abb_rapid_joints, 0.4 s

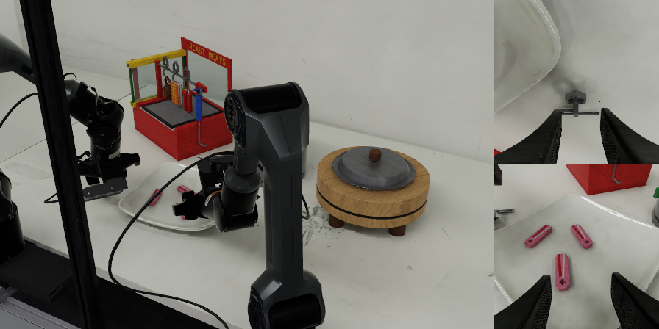R joints 50 102 -27 1 -46 -2, 252 11 79, 57 70 -42, 78 -63 0, 48. L joints -41 87 -37 36 53 61, 225 243 55, 26 39 -88, -82 57 1, 31. Camera -546 -541 711, 76 42 -50, 49 -87 0
T_ROB_R: MoveAbsJ [49.9,101.8,-26.6,1.3,-46.1,-1.6], vmax, fine, tool0;
T_ROB_R: g_MoveTo 47.8;
T_ROB_L: MoveAbsJ [-41.3,87.0,-37.1,35.8,53.0,61.0], vmax, fine, tool0;
T_ROB_L: g_MoveTo 31.4;

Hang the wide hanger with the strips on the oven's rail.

T_ROB_R: g_MoveTo 48.7;
T_ROB_L: MoveAbsJ [-41.4,86.8,-37.3,35.6,52.5,60.7], vmax, fine, tool0;
